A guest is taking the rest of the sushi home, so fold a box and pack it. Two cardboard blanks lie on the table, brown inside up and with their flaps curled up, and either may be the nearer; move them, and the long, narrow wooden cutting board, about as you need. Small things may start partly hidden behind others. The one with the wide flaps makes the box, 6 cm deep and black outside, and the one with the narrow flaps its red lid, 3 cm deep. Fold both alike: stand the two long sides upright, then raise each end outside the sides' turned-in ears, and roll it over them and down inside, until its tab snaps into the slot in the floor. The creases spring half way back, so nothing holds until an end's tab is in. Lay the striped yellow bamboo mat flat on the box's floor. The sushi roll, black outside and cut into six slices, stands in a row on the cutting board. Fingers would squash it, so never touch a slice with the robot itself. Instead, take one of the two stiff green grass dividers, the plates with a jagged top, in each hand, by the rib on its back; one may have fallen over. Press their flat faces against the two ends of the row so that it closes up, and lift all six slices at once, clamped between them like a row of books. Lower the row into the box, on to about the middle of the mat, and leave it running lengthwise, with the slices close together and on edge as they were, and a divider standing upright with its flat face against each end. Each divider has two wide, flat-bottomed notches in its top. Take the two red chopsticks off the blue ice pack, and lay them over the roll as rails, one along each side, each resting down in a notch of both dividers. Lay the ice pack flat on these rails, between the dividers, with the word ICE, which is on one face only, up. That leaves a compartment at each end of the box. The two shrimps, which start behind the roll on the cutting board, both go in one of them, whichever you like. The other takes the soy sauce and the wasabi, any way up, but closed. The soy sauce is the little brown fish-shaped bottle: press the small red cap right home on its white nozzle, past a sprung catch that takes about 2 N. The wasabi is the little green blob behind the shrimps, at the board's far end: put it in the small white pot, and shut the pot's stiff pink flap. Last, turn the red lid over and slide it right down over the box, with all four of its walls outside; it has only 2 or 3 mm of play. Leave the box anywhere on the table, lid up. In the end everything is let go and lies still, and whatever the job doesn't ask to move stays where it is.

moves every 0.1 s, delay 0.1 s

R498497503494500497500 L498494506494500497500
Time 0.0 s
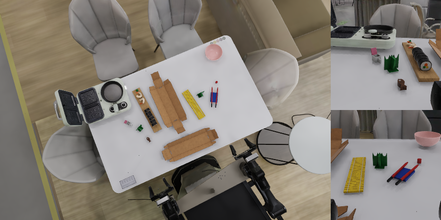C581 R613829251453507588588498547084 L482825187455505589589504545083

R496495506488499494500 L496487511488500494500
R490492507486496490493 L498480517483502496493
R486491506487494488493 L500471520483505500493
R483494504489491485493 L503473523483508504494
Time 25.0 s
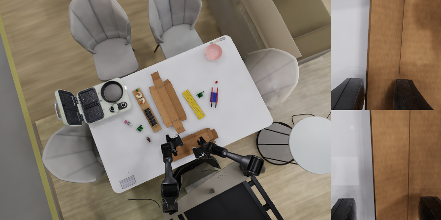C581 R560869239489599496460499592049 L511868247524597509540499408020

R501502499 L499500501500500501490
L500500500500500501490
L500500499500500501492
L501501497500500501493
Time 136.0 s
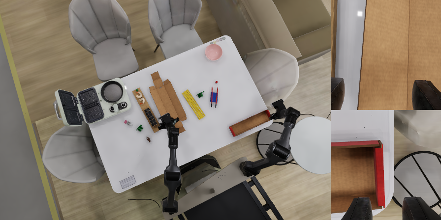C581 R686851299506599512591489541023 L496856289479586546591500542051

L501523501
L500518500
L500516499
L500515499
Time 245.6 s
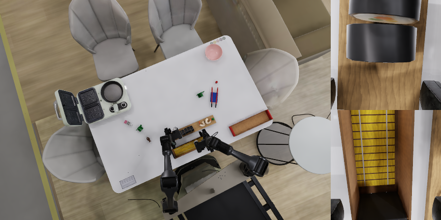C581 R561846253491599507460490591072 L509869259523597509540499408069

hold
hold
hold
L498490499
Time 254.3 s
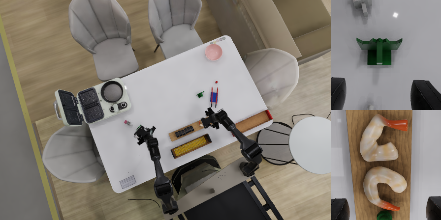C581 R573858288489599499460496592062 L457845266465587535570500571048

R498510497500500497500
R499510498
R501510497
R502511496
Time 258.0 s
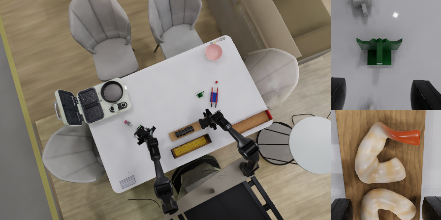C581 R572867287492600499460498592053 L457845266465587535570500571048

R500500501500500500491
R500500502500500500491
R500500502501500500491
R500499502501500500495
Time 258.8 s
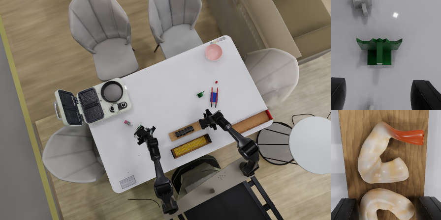C581 R572867287492600499460498592045 L457845266465587535570500571048

R499499503
R499500503
R499500503
R499499503
R499499503
R499499503
R499500503
R499500503
R499499503
R499499503
R499491503
R499482502
R496471497502500502500
R494463492504500503500
R490456488505501505500
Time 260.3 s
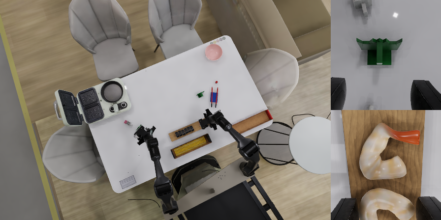C581 R571864286492600499460497591045 L457845266465587535570500571048

R487456484506502506500
R486464481503506505500
R484472480501509504500
R483484479497514504500
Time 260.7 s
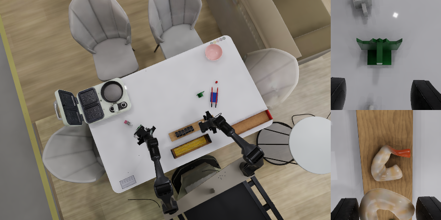C581 R567851281486599505463490592045 L457845266465587535570500571048

R480490479495518504500
R478493479494520505500
R477495478492521505500
R476495477491521506500
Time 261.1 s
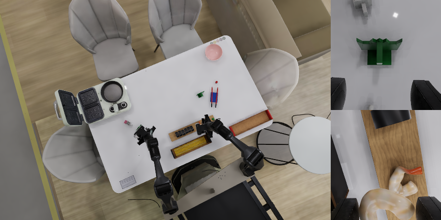C581 R562849276485599504478493597045 L457845266465587535570500571048

R475496478491522506500
R475496478491522505500
R474497478490522504500
R474497478489521503500
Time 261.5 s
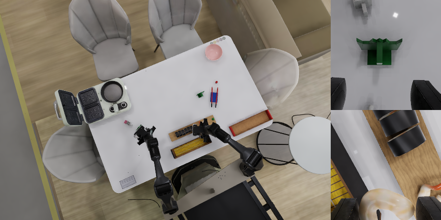C581 R554849267481598499505502600045 L457845266465587535570500571048

R473497478489521503500
R473497477489521503500
R473497477489521503500
R473496477490521504500
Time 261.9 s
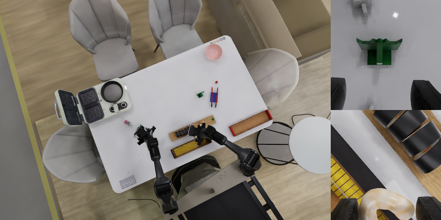C581 R547849260479598493528513595045 L457845266465587535570500571048

R473496478490522505500
R472495478490522505500
R470495479491522506500
R469496479491522506500
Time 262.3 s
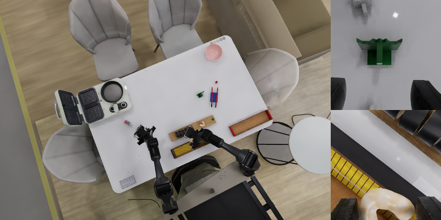C581 R542850252477597489546521586045 L457845266465587535570500571048

R469495480491522506500
R469495480491522506500
R469495480491522506500
R476494487494516506500
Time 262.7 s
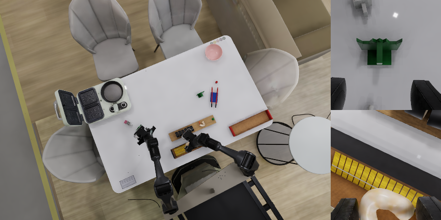C581 R535850245472595486565529571045 L457845266465587535570500571048

R477493489495515506500
R478493490495514506500
R477494489495514506500
R482494492496510506500
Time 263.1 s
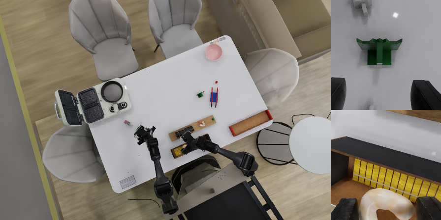C581 R530850240469594486575534557045 L457845266465587535570500571048

R483494494497508506500
R484494495497508505500
R484494494497508505500
R484494494497508505500
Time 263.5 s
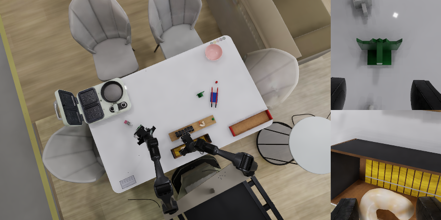C581 R527850237466593485580537548045 L457845266465587535570500571048

R484492495498507506500
R484492496498507506500
R485492497498506506500
R487493499499505505500
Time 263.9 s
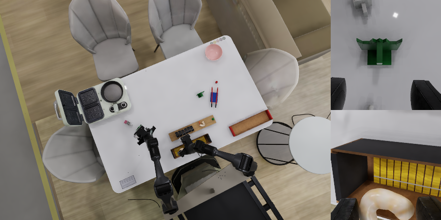C581 R525851234465592485583538541045 L457845266465587535570500571048

R489493500500503505500
R490492501500502505500
R490492502500501505500
R490492502500501505500
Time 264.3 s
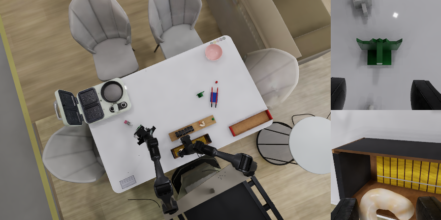C581 R524851233464592485584539538045 L457845266465587535570500571048

R490492502501501505500
R491492503501501505500
R490491502500501505500
R491491503501501505500
R491491503501501505500
R490491502501501505500
R490491503501501505500
R490491503501501505500
R491491503501501505500
R491491503501501505500
R490491503501501505500
R490491503501501505500
R491491503501501505500
R491491503501501505500
R490491503501501505500
R490491503501501506500
R491491503501501505500
R491491503501501505500
R491491503501501505500
R491491503501501505500
R491491503501501505500
R491491503501501505500
R491491503501501505500
R492491502500501505500
R493492502500501504500
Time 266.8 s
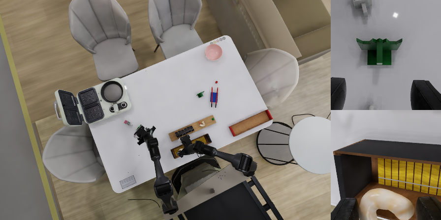C581 R523851234463592486584539538045 L457845266465587535570500571048

R495494501500500503500
R497495501
R497495501
R497496502
R497496502
R497496502
R497496502
R497496502
R498496501
R498496502
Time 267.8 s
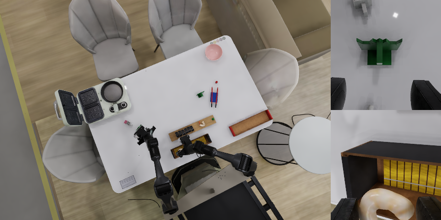C581 R522850234462591485583541538045 L457845266465587535570500571048

R499497501
R499497501
R499498501
R499498501
R499498501
R499498501
R499498501
R500498501
R500498501
hold
R500498501
hold
R498506501
R496514501
R494521501
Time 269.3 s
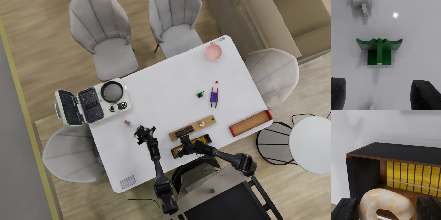C581 R521850234460590486582543538045 L457845266465587535570500571048

R495527500
R497528499
R498526498
R499522498
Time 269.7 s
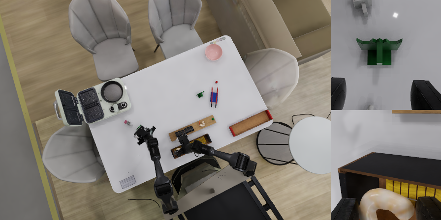C581 R519856234459590486582543538045 L457845266465587535570500571048

R500519497
R501513497
R502509497
R502506497
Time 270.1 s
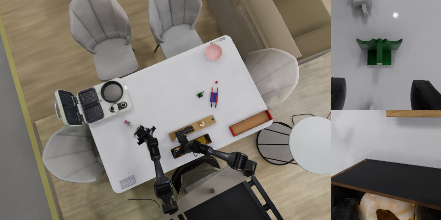C581 R518860235459590486582543538045 L457845266465587535570500571048

R503505497
R504505497
R505506498
R506506498500500498514
R507506499500500498509
R506505499
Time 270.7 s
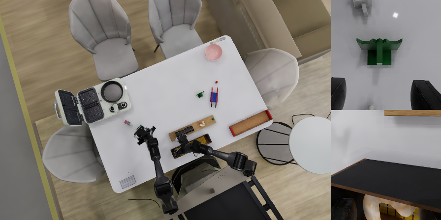C581 R518862234459590486582543538052 L457845266465587535570500571048

R505504499
R504502499
R504502499
R506493500
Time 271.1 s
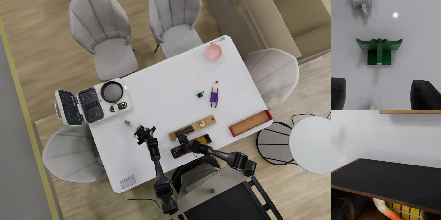C581 R519862234460591486582542538054 L457845266465587535570500571048

R508485501
R509477502
R511474502
R509467501
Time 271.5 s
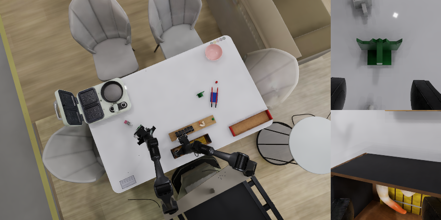C581 R520858234459590486582543538054 L457845266465587535570500571048

R507460502
R514470510503494498500
R522484517506487498500
R528496523509481497500
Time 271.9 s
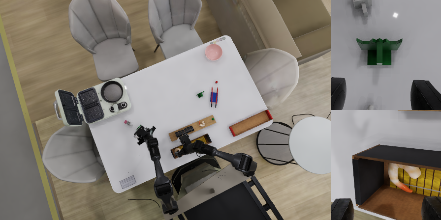C581 R521848235459590486581543540054 L457845266465587535570500571048

R530500525511479497500
R532502524511478496500
R532503523510478496500
R532504523510477495500
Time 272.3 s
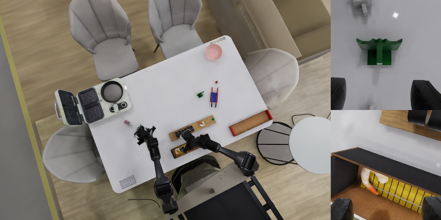C581 R529846244462592488569537563054 L457845266465587535570500571048

R532504522510477495500
R533504522510477495500
R533504521509478495500
R533504521509478495500
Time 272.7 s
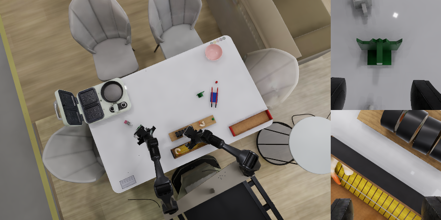C581 R536845253466594490551527582054 L457845266465587535570500571048

R533504521509478495500
R533504521509478495500
R534504521508478494500
R534505520508478494500
